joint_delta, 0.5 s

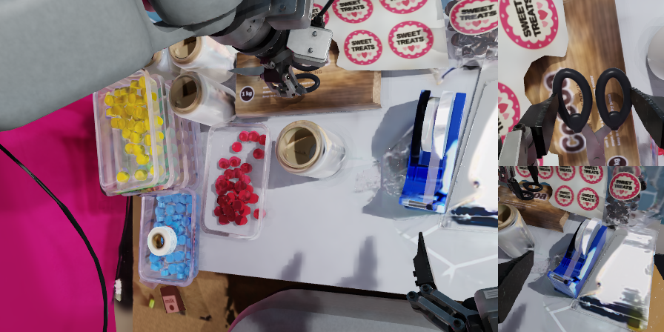R joints -77 18 -34 120 46 18 39, 275 -204 243, 75 23 -61, 28 -96 -3, 100. L joints 0 -83 80 -49 -18 31 48, 491 22 96, -1 0 -100, -99 16 1, 60. Camera 292 -192 701, 8 45 -89, 3 -89 -45

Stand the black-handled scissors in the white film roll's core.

R500500500500500500500499 L456653439256449570428460
